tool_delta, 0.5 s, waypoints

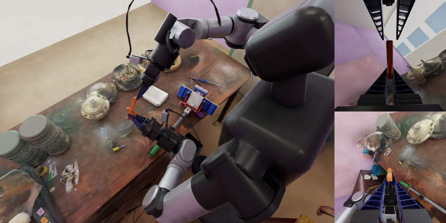R -113 565 427, -60 68 -42, 14 62 77, 31. L -152 630 381, -78 -41 47, 14 61 78, 15. Camera 910, 0 85 53, 100 0 0

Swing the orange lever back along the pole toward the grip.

R502496539500502500499 L500500500500500500485
